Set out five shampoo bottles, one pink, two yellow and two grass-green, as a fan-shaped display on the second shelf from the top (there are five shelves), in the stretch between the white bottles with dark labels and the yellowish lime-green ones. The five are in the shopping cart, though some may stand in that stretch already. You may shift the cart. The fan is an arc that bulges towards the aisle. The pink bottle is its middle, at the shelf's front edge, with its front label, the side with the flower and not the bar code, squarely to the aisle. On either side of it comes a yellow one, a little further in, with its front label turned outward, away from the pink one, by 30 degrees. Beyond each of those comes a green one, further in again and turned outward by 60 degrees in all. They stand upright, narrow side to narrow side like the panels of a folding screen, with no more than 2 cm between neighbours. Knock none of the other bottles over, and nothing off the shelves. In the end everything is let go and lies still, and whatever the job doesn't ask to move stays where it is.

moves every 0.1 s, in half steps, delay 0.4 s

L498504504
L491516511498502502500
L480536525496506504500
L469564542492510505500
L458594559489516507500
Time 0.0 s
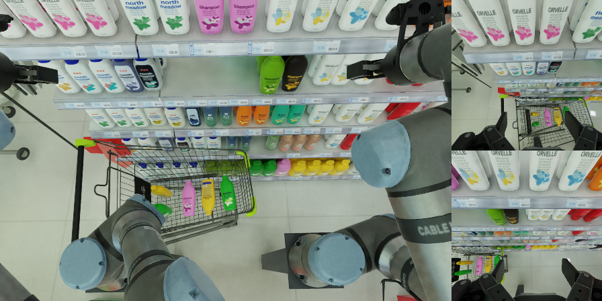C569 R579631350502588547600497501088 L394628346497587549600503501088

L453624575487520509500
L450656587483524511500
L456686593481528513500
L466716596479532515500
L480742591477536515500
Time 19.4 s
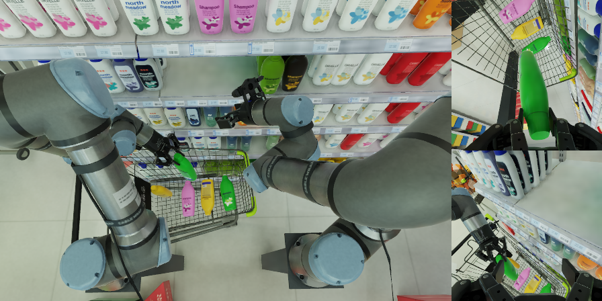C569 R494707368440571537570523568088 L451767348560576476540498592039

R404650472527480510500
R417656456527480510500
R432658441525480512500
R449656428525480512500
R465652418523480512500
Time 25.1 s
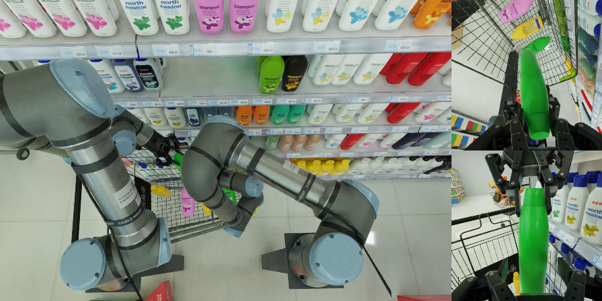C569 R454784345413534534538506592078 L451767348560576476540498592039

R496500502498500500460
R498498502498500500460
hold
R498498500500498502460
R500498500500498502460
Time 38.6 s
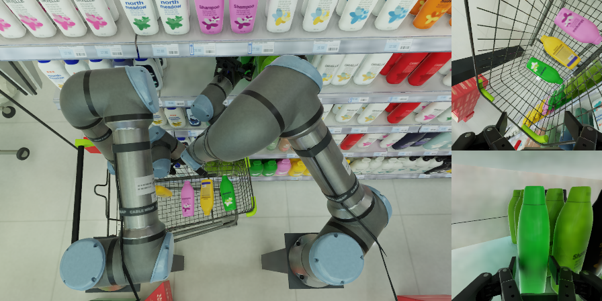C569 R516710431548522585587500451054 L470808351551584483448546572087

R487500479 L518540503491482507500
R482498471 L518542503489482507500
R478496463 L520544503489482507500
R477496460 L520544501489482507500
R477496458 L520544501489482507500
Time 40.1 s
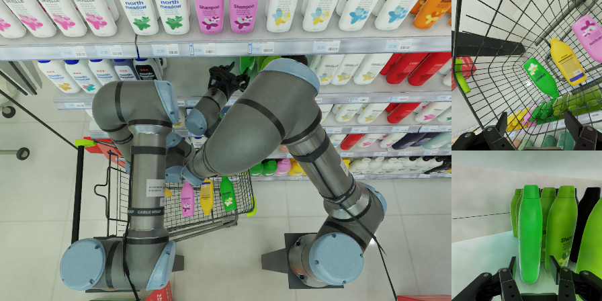C569 R511711419547522586588499452054 L478827352545587483425548546087

R503498452500480500500 L520544495491482507500
R502498462500484500500 L516536495494486506500
R502500462500484500500 L516536495494486506500
R503500460500484500500 L516536493494484506500
R503500458500482500500 L516538493494484506500
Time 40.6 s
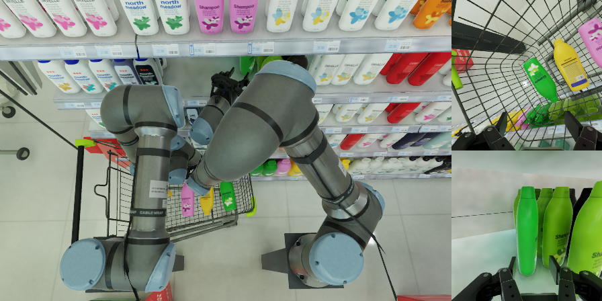C569 R511710413540522589591499459054 L481833352544588483420547538087

R503500454500480500500 L519542491491482507500
R503500452500480500500 L519544491491482507500
R503500450502478500500 L519544491491480507500
R503500458502482500500 L517538491494484506500
R503500458502482500500 L517538491494484506500
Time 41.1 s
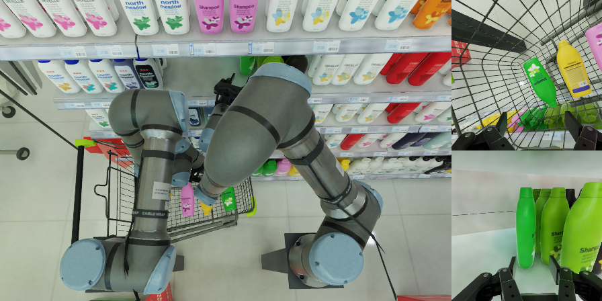C569 R511710407532522592595499468054 L483839351543589483416546529087

R505500458500482500500 L517538489494484506500
R505500456500480500500 L519540489494482506500
R505500452500480498500 L519542487494482506500
R505500452500480498500 L519544487494480506500
R503500450500478498500 L519544485494480506500
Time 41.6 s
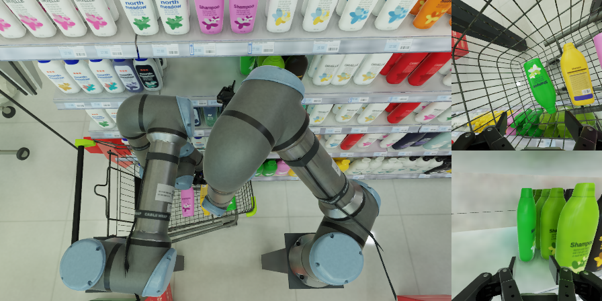C569 R512710400522522595597500477054 L486845349541590484412544519087

R503500458500482500500 L517536489494484506500
R503500458500482500500 L517536487494484506500
R503500458500482500500 L515536487494484506500
R505498458500482500500 L515536487494484506500
R505498458500482500500 L515536487494484506500
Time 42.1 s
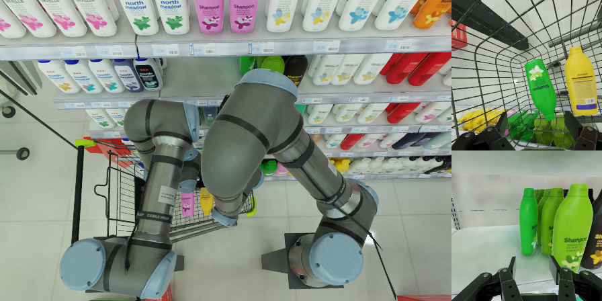C569 R513710394512522597599499488054 L488851348540590485410542509087

R504498464500486500500 L513530489496486504500
R502496472500490500533 L513528489496488504500
R501496480500494500533 L511526489496488504500
R501494486500496500533 L511526489496488504500
R501494490500498500533 L509524489498490504500
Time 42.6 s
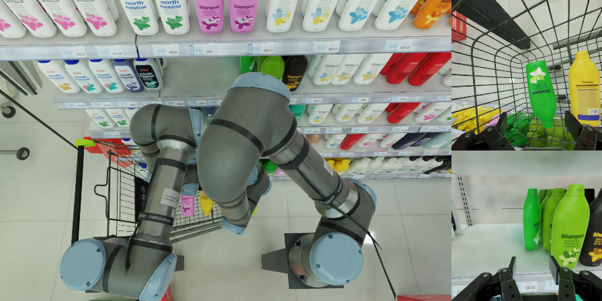C569 R513710387503522597600499497054 L490857346539591485408539500087

R501492492500498500522 L509522489498490502500
R499492492502498500508 L509520491498492502500
R498492494 L507518490498492502500
R498492494 L507516492498492502500
R500492494 L507514492498494502500
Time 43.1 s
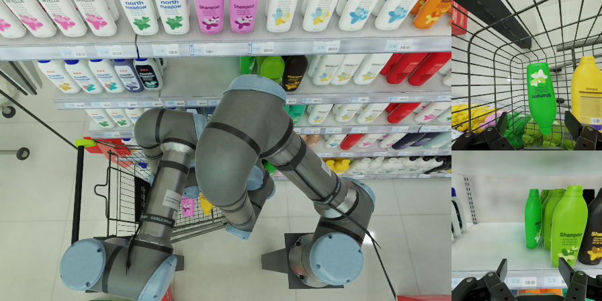C569 R514709384500522597600499500084 L492861344538591485407537493087

R500494496 L506512494498494502500
R500494496 L504512494
R500494496 L504510494498496502500
R500494496 L504510496
R500494496 L504508496500496502500
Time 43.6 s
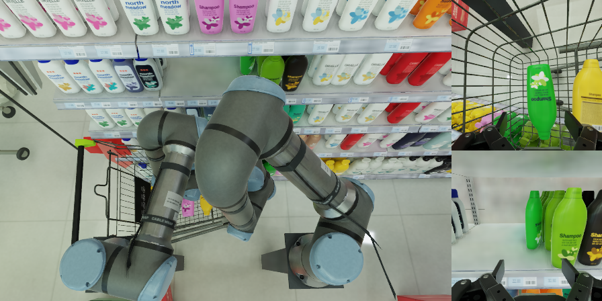C569 R514709383499522598600499501087 L493863343538592486407536489087

R500496496 L504508496
R500496498 L504508496500496500500
L502508496
R500496498 L502508496498496500500
L504508496
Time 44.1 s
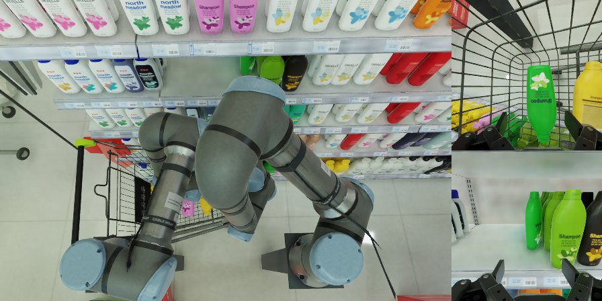C569 R514708383499522598600499501087 L494865342537592486407535486087

L504508496
R500498498 L504508496498496502500
R500498498 L504508494
L502506496
L502504496
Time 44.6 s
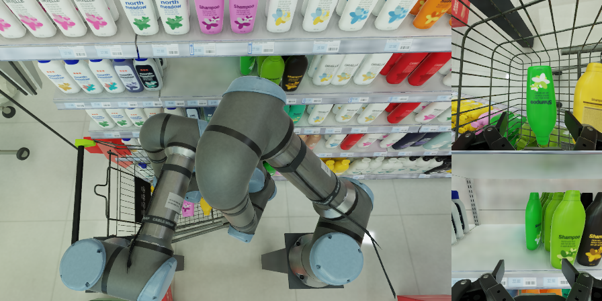C569 R514707383499521598600499501087 L494866342537592486408535485087

hold
hold
hold
hold
L502512500500498498500
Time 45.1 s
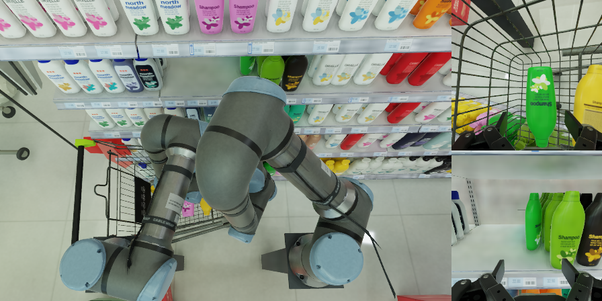C569 R514707382499521598600499501087 L494867341537592486408534483087

L502524500
L502536500500500496500
L502542502500500494500
L502546502500500494500
L502548502500500494500
L502548500500500494500
L502548500498500494500
